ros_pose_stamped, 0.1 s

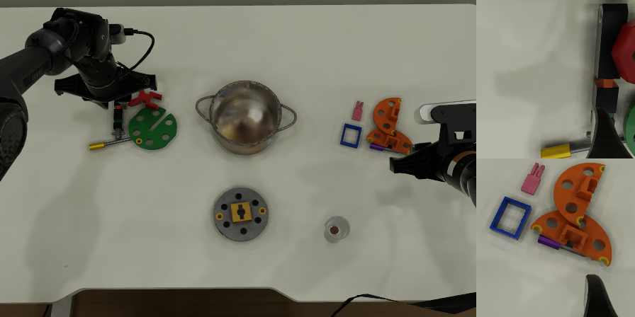R 336 -297 111, 58 9 -81, 14 -99 0, 41. L 433 226 62, 3 0 -100, 8 -100 0, 26. Camera 6 -3 885, 37 1 -93, 3 -100 0
right_pose: {position: {x: 0.3359, y: -0.2965, z: 0.1111}, orientation: {x: -0.949, y: -0.069, z: -0.306, w: 0.023}}
right_gripper: {position: 0.0407}
left_pose: {position: {x: 0.4326, y: 0.2257, z: 0.0617}, orientation: {x: 0.999, y: 0.040, z: 0.014, w: 0.001}}
left_gripper: {position: 0.0258}

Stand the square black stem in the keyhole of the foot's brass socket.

right_pose: {position: {x: 0.3358, y: -0.2966, z: 0.1111}, orientation: {x: -0.949, y: -0.069, z: -0.306, w: 0.023}}
right_gripper: {position: 0.0402}
left_pose: {position: {x: 0.4300, y: 0.2277, z: 0.0627}, orientation: {x: 0.999, y: 0.040, z: 0.005, w: 0.004}}
left_gripper: {position: 0.0256}
